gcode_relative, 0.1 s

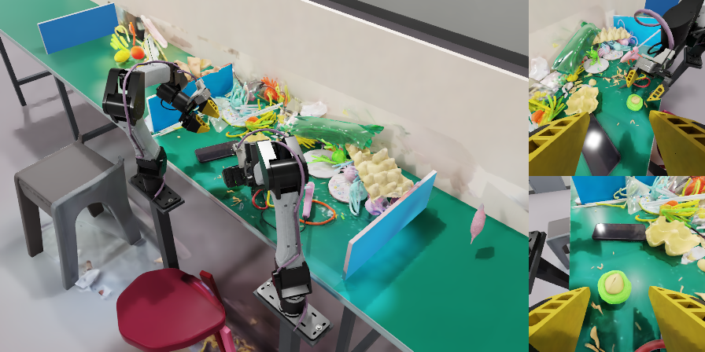R 215 131 66, 25 80 -54, 95 -30 0, 75. L 220 272 190, 41 -78 -48, -89 -47 0, 75. Camera -522 -747 1031, 53 55 -65, 72 -69 0

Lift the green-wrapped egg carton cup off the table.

T1 G91 G1 X-0.8 Y3.5 Z-8.6 A0.0 B0.0 C0.0 S74.3
T2 G91 G1 X0.0 Y0.0 Z0.0 A0.0 B0.0 C0.0 S74.4
